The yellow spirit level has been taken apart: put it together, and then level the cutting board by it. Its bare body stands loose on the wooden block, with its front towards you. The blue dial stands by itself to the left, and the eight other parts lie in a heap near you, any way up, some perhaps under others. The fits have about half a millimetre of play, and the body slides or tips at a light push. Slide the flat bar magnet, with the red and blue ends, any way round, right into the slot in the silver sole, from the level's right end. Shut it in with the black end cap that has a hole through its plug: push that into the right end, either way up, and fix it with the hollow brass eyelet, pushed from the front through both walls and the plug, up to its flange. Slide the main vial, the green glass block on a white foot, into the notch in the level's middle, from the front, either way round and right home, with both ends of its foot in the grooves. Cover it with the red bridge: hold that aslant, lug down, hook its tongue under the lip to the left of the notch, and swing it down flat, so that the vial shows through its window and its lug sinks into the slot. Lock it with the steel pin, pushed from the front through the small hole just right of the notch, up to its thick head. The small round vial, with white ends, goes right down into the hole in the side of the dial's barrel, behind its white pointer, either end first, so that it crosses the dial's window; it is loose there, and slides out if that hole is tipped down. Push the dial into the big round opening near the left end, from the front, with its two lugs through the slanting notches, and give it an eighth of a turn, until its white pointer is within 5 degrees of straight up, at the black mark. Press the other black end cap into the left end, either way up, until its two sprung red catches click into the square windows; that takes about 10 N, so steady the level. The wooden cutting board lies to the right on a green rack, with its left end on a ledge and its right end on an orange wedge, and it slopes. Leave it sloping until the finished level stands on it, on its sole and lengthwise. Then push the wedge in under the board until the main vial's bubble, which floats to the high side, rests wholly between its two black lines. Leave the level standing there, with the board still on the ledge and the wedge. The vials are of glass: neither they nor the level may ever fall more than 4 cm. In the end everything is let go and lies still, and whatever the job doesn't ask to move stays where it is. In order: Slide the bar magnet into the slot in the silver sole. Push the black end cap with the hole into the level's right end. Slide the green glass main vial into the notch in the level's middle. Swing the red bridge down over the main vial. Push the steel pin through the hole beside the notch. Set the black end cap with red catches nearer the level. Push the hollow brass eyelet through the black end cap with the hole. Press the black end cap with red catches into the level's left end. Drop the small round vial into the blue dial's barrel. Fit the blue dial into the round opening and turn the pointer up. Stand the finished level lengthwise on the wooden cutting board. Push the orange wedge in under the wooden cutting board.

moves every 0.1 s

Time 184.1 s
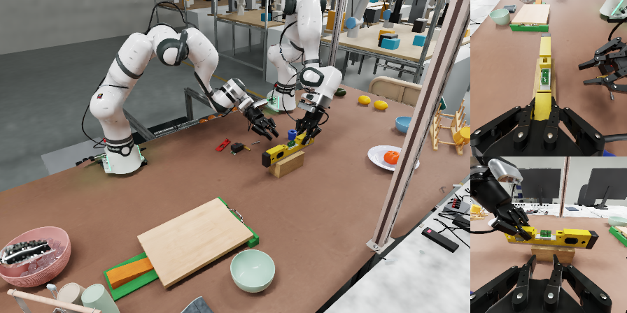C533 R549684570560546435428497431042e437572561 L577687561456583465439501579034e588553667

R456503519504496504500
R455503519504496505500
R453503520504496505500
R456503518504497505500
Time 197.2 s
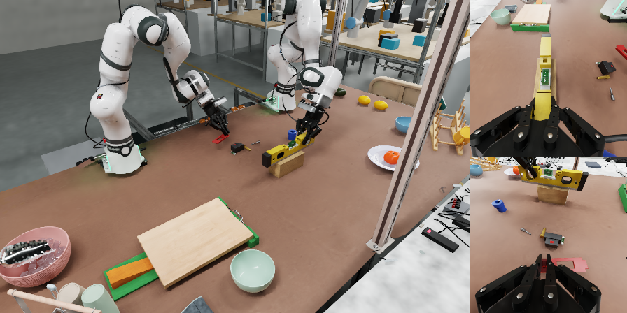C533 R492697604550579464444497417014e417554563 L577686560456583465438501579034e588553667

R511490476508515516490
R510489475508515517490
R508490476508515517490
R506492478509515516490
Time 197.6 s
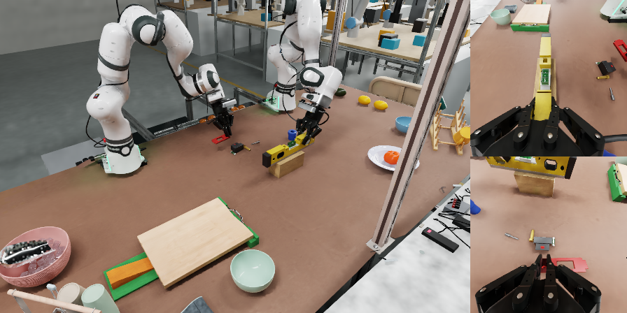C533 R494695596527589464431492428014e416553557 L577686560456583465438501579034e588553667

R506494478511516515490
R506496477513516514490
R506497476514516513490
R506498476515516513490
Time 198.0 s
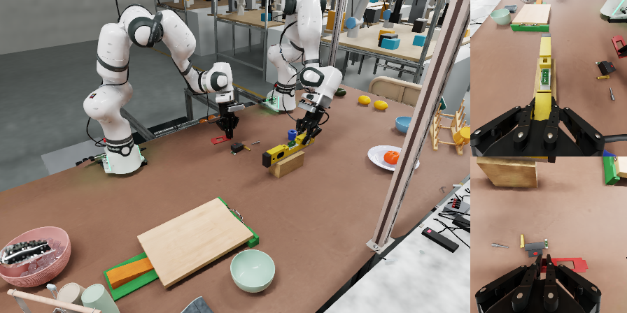C533 R495694588507596474421490440014e417553551 L577686560456583465438501579034e588553667

R506499477516516512490
R506500478516516512490
R506501479516517512490
R506503480517517511490
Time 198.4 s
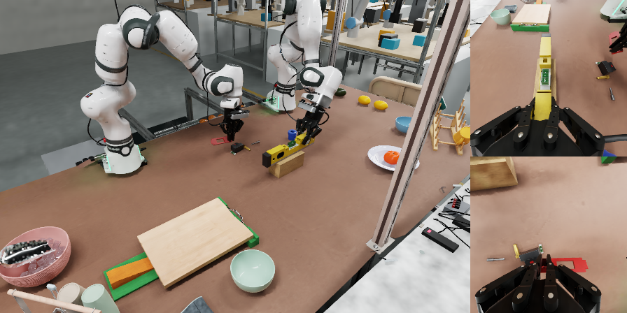C533 R496693581494599489413489452014e416553546 L577686560456583465438501579034e588553667

R505505482518517510490
R505507482519517508490
R506508483520518507490
R507508483521518505490
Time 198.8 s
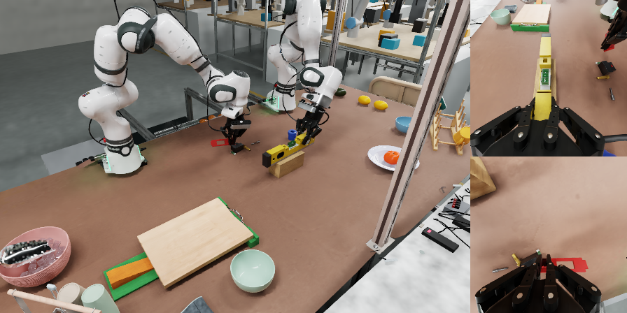C533 R497693572486598511405490469014e416554537 L577686560456583465438501579034e588553667

R508509484521518504490
R507509484521519503490
R506509484521519502490e503512465
R506510484521519501490e501512465
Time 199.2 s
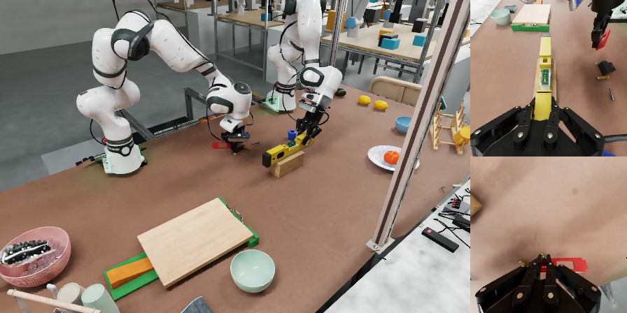C533 R500694565489593534401493488014e416556527 L577686560456583465438501579034e588553667

R505510484520519499490
R505511485519520497490
R505511485518520496490
R505512485518521495490
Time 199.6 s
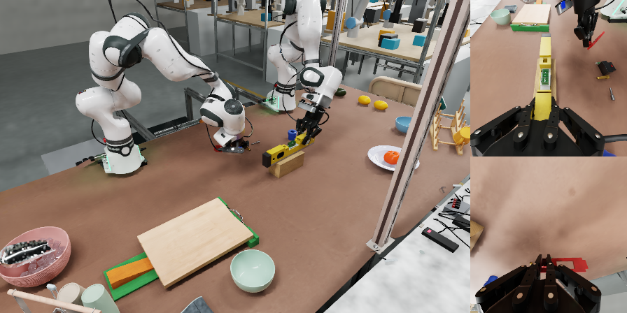C533 R501696557502586551400497508014e414559518 L577686560456583465438501579034e588553667

R506511485518521495490
R506511486518520495490
R507512487518520494490
R507515491515516495490
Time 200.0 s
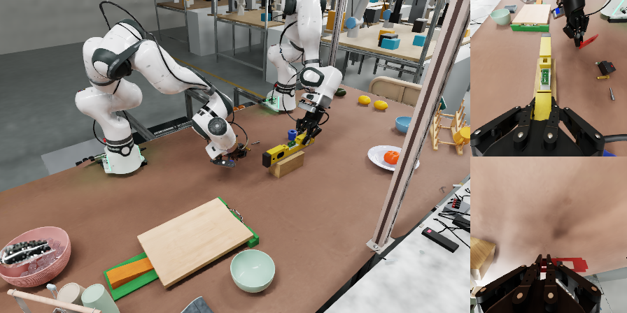C533 R502700550518577561404500529014e410563506 L577686560456583465439501579034e588553667

R506518497513512496490
R506514504509507497490
R506513509507504498490
R507511510505502499490
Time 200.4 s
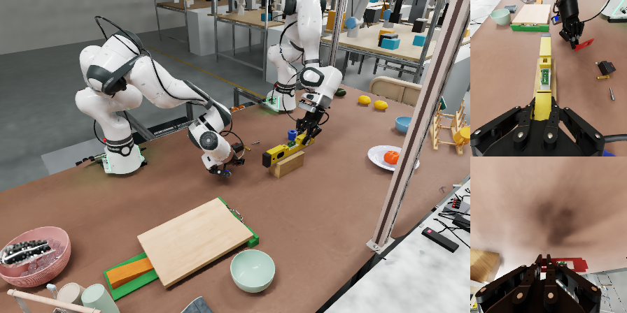C533 R502705547525572564407500537014e409570497 L577686560456583465439501579034e588553667

R507510509503501499490
R507510507
R506508506
R506510506
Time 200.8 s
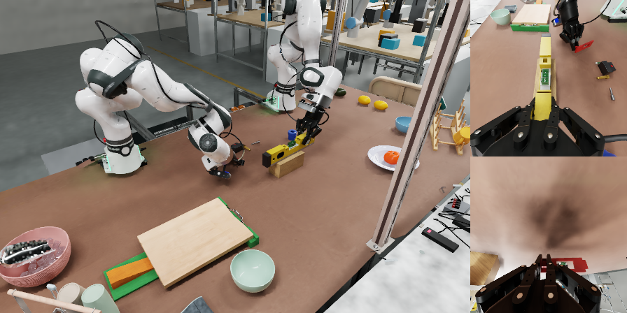C533 R502707548526572564407500538014e409572495 L577686560456583465439501579034e588553667

R506511506
R506512506
R506511506
R506511506
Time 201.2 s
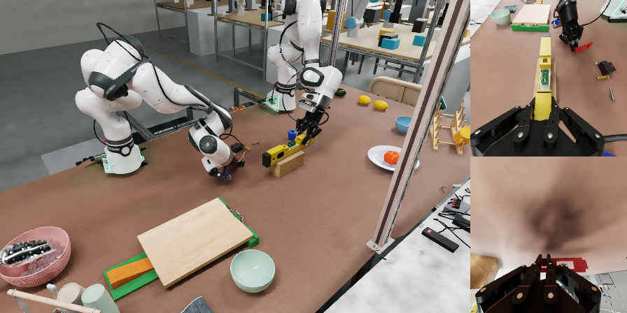C533 R503708548526572564407500538014e410574494 L577686560456583465439501579034e588553667

R505509506
R505507506
R505506506
R505505506
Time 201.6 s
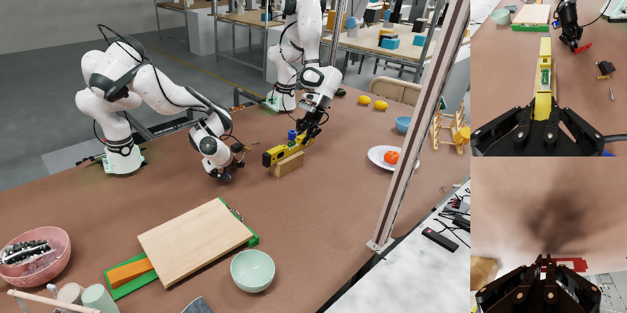C533 R503709548526572565407500538014e410575494 L577686560456583465439501579034e588553667

R505505506
R504505505
R503504504
R502502501
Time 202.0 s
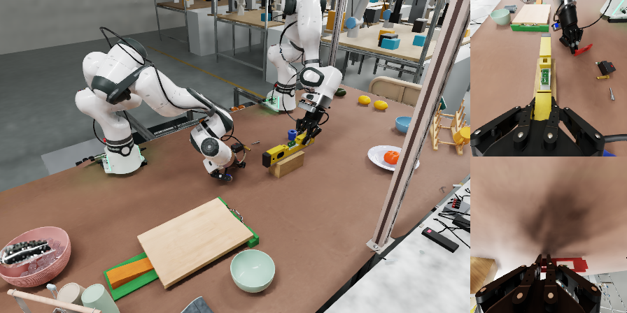C533 R504710550526571566407500537014e412576493 L577686560456583465439501579034e588553667

hold
hold
R499499499
R498499500
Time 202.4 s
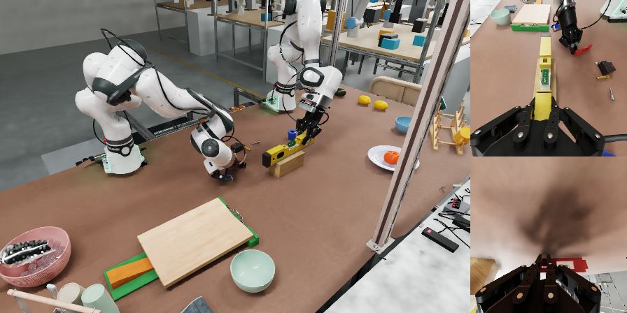C533 R504711550527570566407500538014e412577493 L577686560456583465439501579034e588553667

R498499500
R498499500
R498499500
R498499500
R498499500
R498499500500500500514
R498499500500500500513
R498499500500500500513
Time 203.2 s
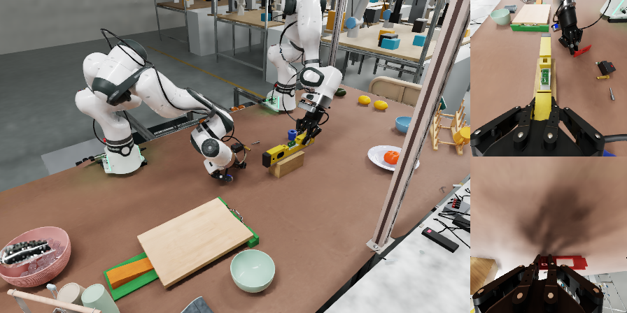C533 R504711550527571566407500537024e412577493 L577686560456583465439501579034e588553667

R498499500500500500506
R498499500
R498499500
R498499500
R498499500
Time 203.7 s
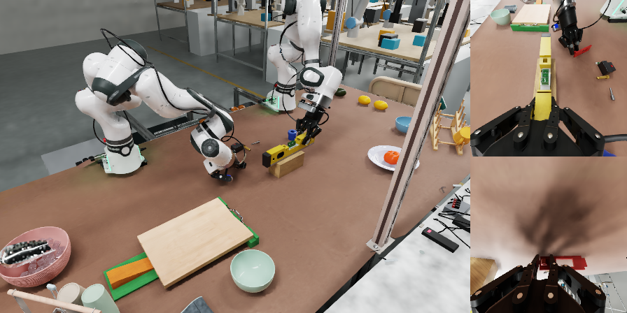C533 R504711550526571566407500537027e412577493 L577686560456583465439501579034e588553667

hold
hold
hold
R500499499
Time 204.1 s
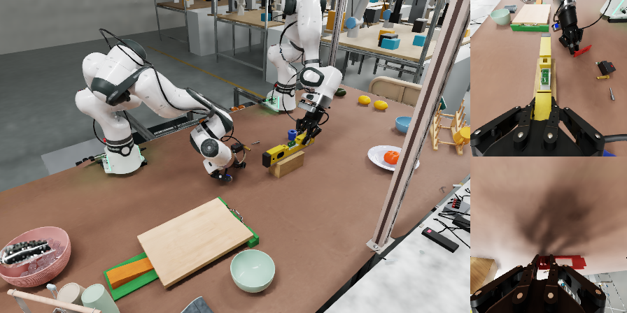C533 R504710550527570566407500537027e411577492 L577686560456583465439501579034e588553667

R500499498
R499496496
R498493494
R496489490
R494485488
R492478487
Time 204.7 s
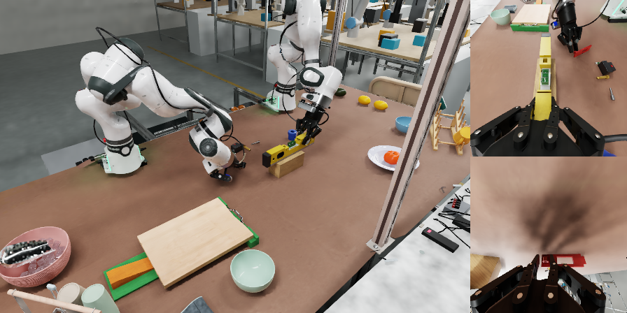C533 R504708547528570565408501538027e409575493 L577686560456583465439501579034e588553667

R491472487
R490470490498494501500
R490471493495491500500
R491479500492486499500
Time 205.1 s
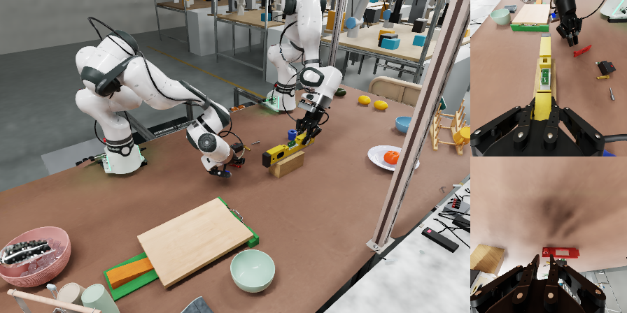C533 R502701544526571566406504533027e405569495 L577686560456583465439501579034e588553667

R493485506489482498500
R494491510488479497500
R496494512487477497500
R498496511486476496500
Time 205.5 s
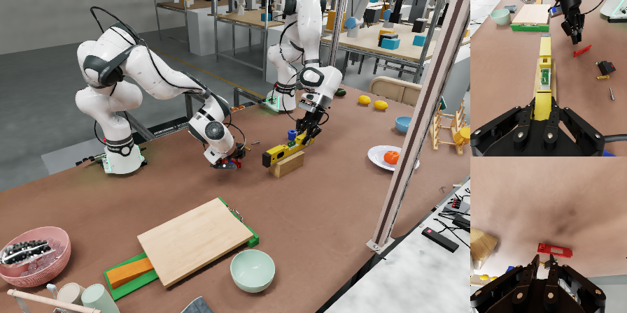C533 R500698547515577561401510512027e406564502 L577686560456583465439501579034e588553667

R499496509486475495500
R501496506486475495500
R502495504486475495500
R503495503486475495500
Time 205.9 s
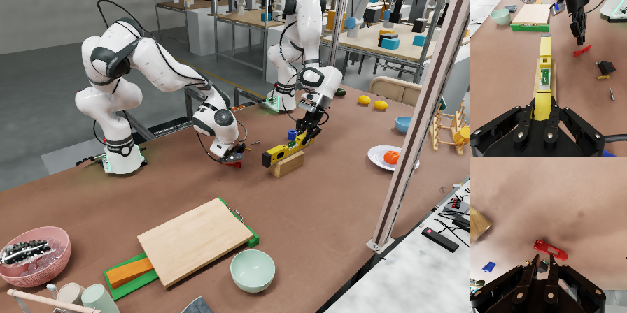C533 R499698551506585553402516486027e409561509 L577686560456583465439501579034e588553667

R503494504486476495500
R503494504486476495500e509486535
R503493504486476495500
R503493504486475495500
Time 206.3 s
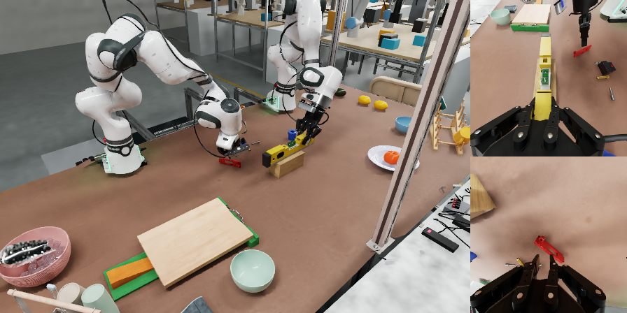C533 R498698555499591542410518460027e412558516 L577686560456583465439501579034e588553667

R504492504485475495500
R504492504486475495500
R504492503486475495500
R504492503486476495500
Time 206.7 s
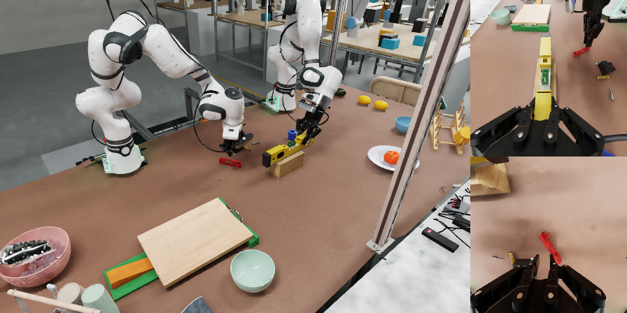C533 R498697558496596528424515437027e413556523 L577686560456583465439501579034e588553667

R504493503486476495500
R503493503486476495500
R502493503486477495500
R502493501489483496500
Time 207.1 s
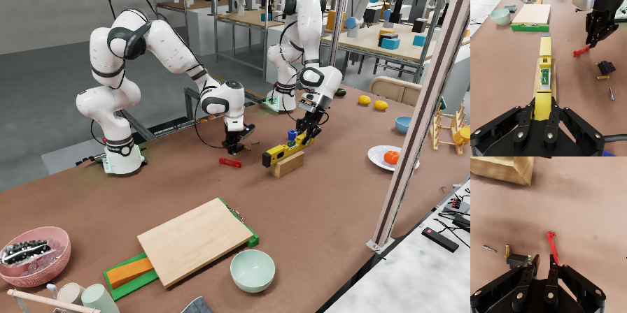C533 R498697561496599515442510419027e414554528 L577686560456583465439501579034e588553667

R502493500489484496500
R502493499489483496500
R503494498490486496500
R503494499492488497500
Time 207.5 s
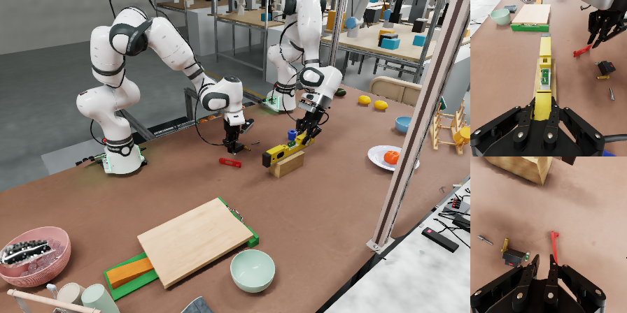C533 R497696563498600506456504411027e413553532 L577686560456583465439501579034e588553667

R504494498493489497500
R505494496494492497500
R505495495496496498500
R505495495497498498500
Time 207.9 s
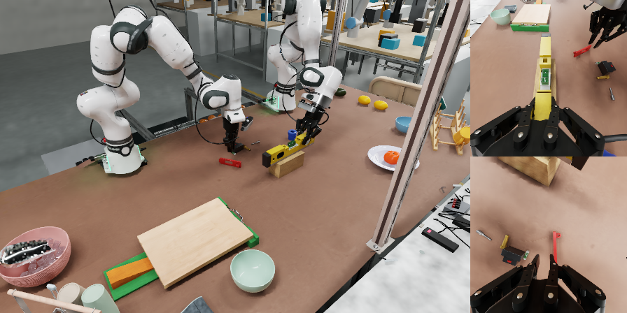C533 R497696563499600502462502408027e413552534 L577686560456583465439501579034e588553667

R505495495498499499500
R505495495
R506495495
R505495497
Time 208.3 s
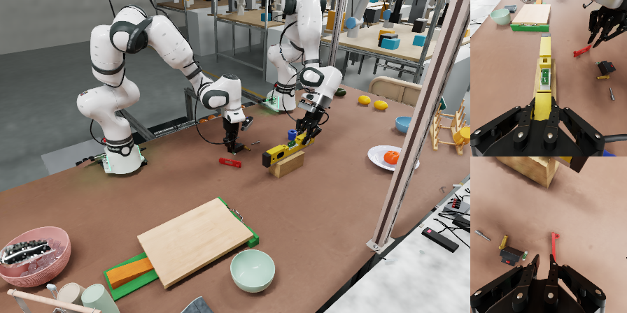C533 R497695562499600501463501407027e413552535 L577686560456583465439501579034e588553667

R505496499
R504497501
R503499501
hold
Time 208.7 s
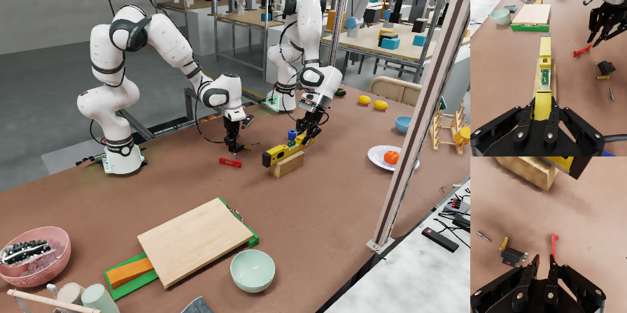C533 R498694562500600500463500407027e412551536 L577686560456583465439501579034e588553667

hold
R499502502
R499502502
R499502503
R499502503
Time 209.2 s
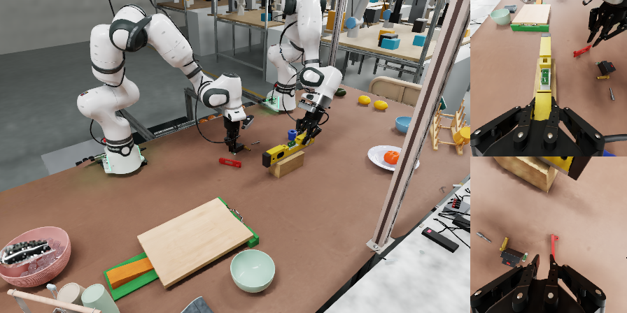C533 R499694561500600500463500407027e412551536 L577686560456583465439501579034e588553667

R499502502
R499502502
R499502502
R500502502
R500501502
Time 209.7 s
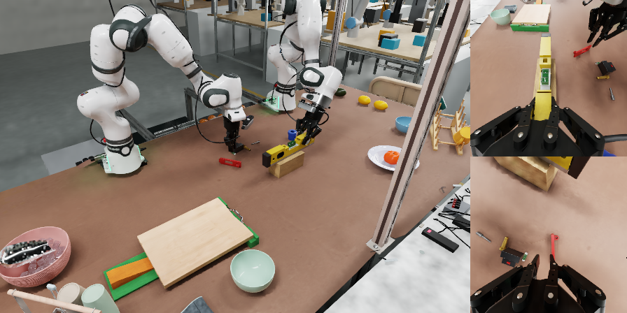C533 R498694561500600500463500407027e412552536 L577686560456583465439501579034e588553667

R499505502500500500473
R499509502500499500473
R497517501500499500473
R495525499500499499489
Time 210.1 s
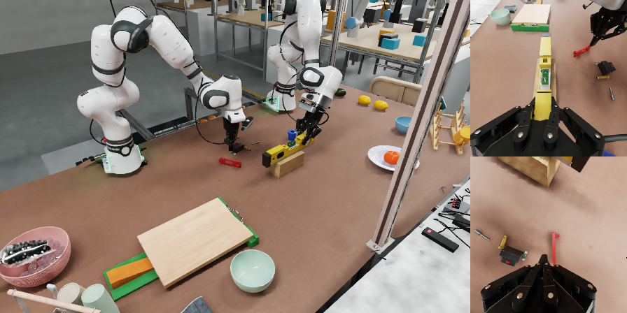C533 R497697562498600501463500407000e414553535 L577686560456583465439501579034e588553667

R496529498
R498531498
R498528499
R499524499
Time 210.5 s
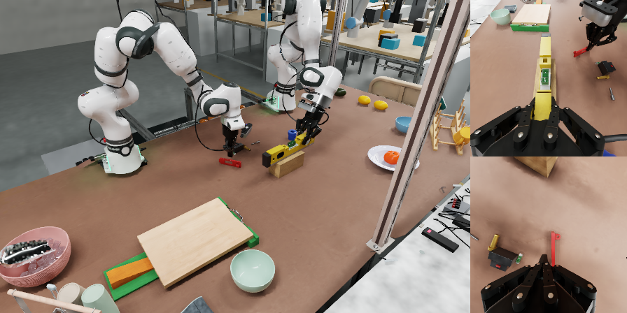C533 R495705562497600502465501406000e418556532 L577686560456583465439501579034e588553667

R500517496499501497500
R501511493498501497500
R501506490498501497500
R500503488498501497500
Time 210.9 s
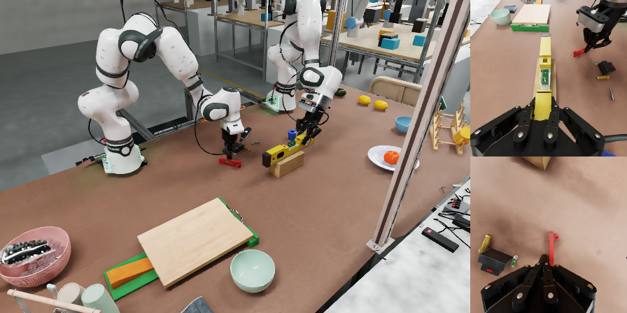C533 R495708560497600502465501406000e420558531 L577686560456583465439501579034e588553667

R499501487498501497500
R498500486499501497500
R496500485499500497500
R495499483499500497500
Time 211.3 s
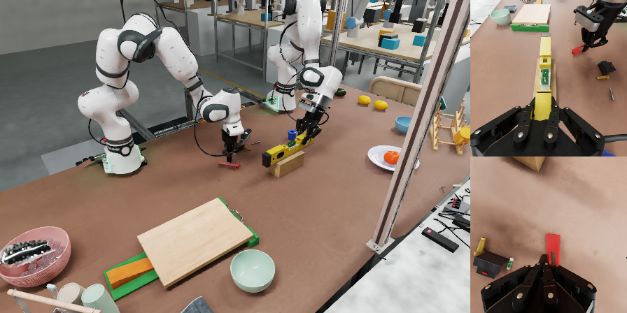C533 R495709558497600501463500407000e420558531 L577686560456583465439501579034e588553667

R493499483499499497500
R493499483499499497500
R492498484498498496500
R492497485498498496500
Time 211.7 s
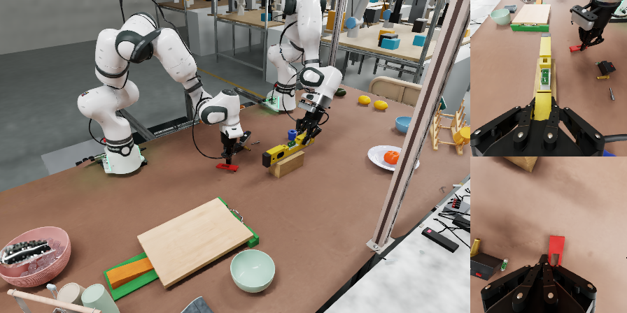C533 R494709555497600502463501407000e420558529 L577686560456583465439501579034e588553667

R493496487498498497500
R493494487498499497500
R495488489498499497500
R495483491498499497500
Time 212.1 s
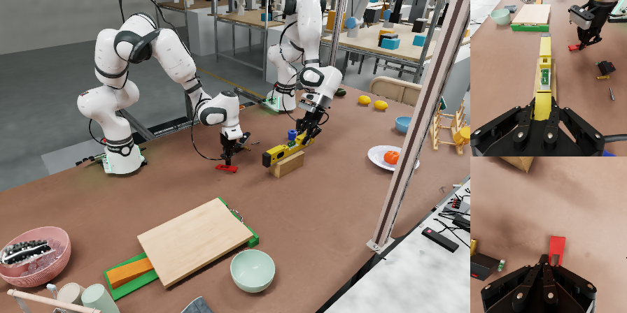C533 R493709552497600503463501407000e419558528 L577686560456583465439501579034e588553667

R497475492499501499500
R498468491500503502500
R501463488501507508500
R507461484502510512500
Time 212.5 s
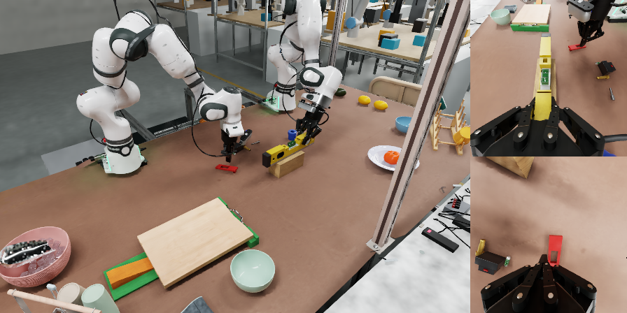C533 R494703551492600506459502409000e416556528 L577686560456583465439501579034e588553667

R511466485503510511500
R512472488503509509500
R508484492502506506500
R503493497501503503500
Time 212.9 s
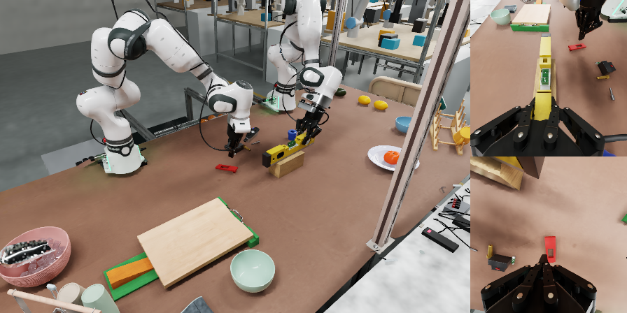C533 R497695548483598509451500413000e415555527 L577686560456583465439501579034e588553667

hold
hold
hold
hold
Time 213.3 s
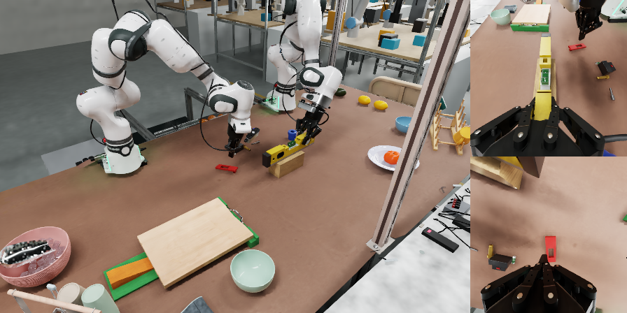C533 R497695548483598510451500413000e415556527 L577686560456583465439501579034e588553667

hold
R500499498
hold
hold
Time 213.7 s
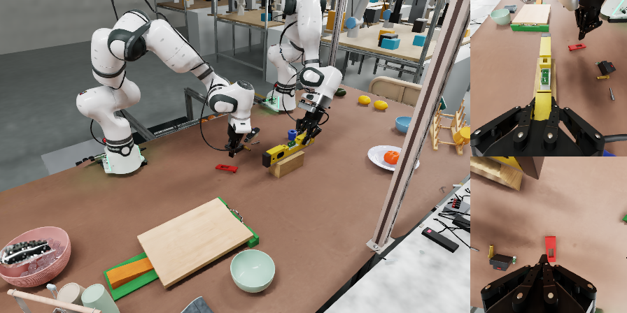C533 R497694548483598510451500413000e415556526 L577686560456583465439501579034e588553667

hold
hold
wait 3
R499502498500500500540
R499504496500500500540
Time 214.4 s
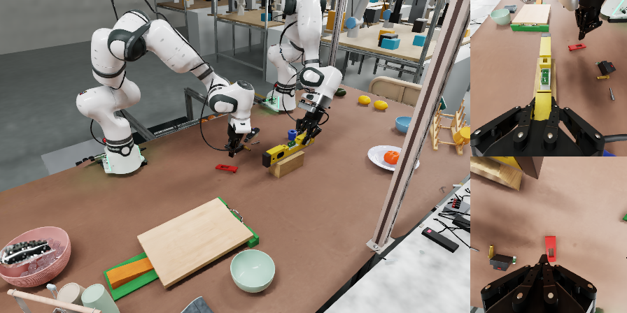C533 R497695548483598510450500413007e415556526 L577686561456583465439501579034e588553667

R498509492500499500540
R497513488500498500535
R497520487499497500522
R498525486499496500509
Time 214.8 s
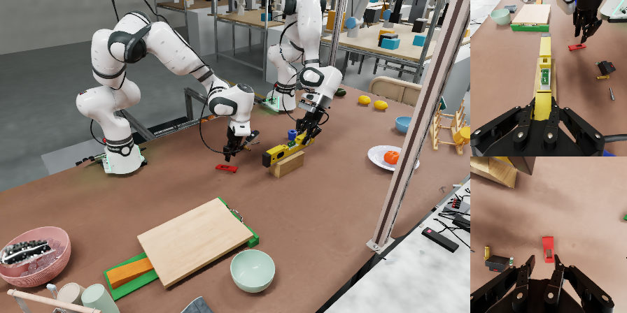C533 R495697546481598511450500413048e416557524 L577686561456583465439501579034e588553667

R499528490499497499500
R501527494500497498500
R503523496499498498500
R503519498499498498500
